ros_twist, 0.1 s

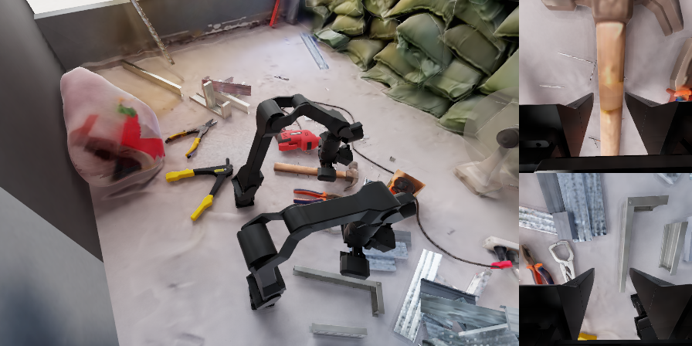R 238 -123 141, 0 0 -100, -38 -92 0, 52. L 317 227 19, 1 0 -100, -33 -94 0, 47. Camera -39 -348 825, 11 60 -79, 98 -18 0

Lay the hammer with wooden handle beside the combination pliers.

right_twist: {linear: {x: 0.000, y: 0.000, z: 0.000}, angular: {x: 0.00, y: 0.00, z: 0.00}}
right_gripper: {position: 0.052}
left_twist: {linear: {x: 0.000, y: 0.000, z: 0.000}, angular: {x: 0.00, y: 0.00, z: 0.00}}
left_gripper: {position: 0.047}
